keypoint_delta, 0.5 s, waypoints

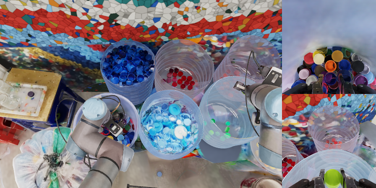R 407 642 282, 26 83 49, 88 1 -48, 31. L -166 886 218, -4 100 9, 95 1 31, 32. Camera 1005, 0 92 38, 100 0 0

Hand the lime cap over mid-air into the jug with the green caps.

R510504502528500486473499516 L500500500504500502496500499
